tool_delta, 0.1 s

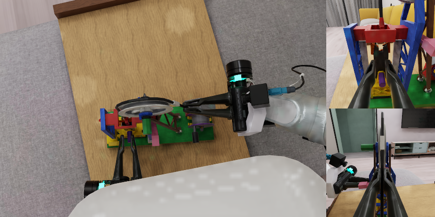R 44 573 118, -98 -16 -7, -7 0 100, 3. L -68 662 71, -3 0 100, 100 0 3, 13. Camera 781, 0 98 20, 100 0 0

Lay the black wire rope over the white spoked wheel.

R497499499500500500497 L500500500500500500499
